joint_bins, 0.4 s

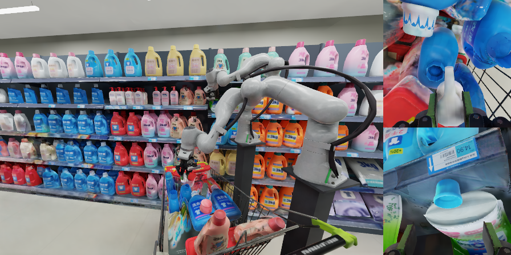R joints -27 -46 -5 -155 -39 95 -65, 143 -551 1334, -42 -41 -81, 70 -72 0, 80. L joints -55 64 25 -91 -46 152 -109, 583 -63 873, 10 -4 -99, 95 29 8, 31. Camera 734 706 1394, -24 -94 -23, -97 25 0

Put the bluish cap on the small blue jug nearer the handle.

116 122 101 99 93 165 118 232 130 132 120 125 126 138 130 1
